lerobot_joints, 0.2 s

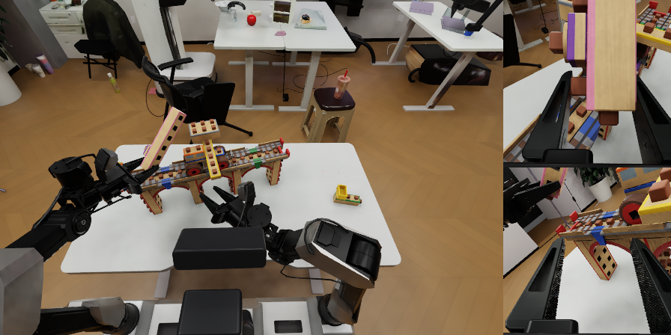R joints 59 104 -39 -69 -11 29, 263 43 258, 67 73 10, 67 -55 -50, 53. L joints 1 81 -49 -19 -41 9, 341 215 299, 74 -66 -12, -67 -74 -1, 43. Camera -86 -54 804, 62 -4 -78, -4 -100 1
{"right_j1.pos": 59.1, "right_j2.pos": 104.1, "right_j3.pos": -39.0, "right_j4.pos": -68.6, "right_j5.pos": -10.8, "right_j6.pos": 29.1, "right_grip.pos": 56, "left_j1.pos": 0.6, "left_j2.pos": 80.9, "left_j3.pos": -49.4, "left_j4.pos": -19.2, "left_j5.pos": -40.8, "left_j6.pos": 8.9, "left_grip.pos": 46}

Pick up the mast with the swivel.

{"right_j1.pos": 62.6, "right_j2.pos": 107.7, "right_j3.pos": -45.4, "right_j4.pos": -65.4, "right_j5.pos": -16.1, "right_j6.pos": 33.8, "right_grip.pos": 56, "left_j1.pos": -2.5, "left_j2.pos": 79.9, "left_j3.pos": -36.3, "left_j4.pos": -36.8, "left_j5.pos": -40.7, "left_j6.pos": 7.1, "left_grip.pos": 0}
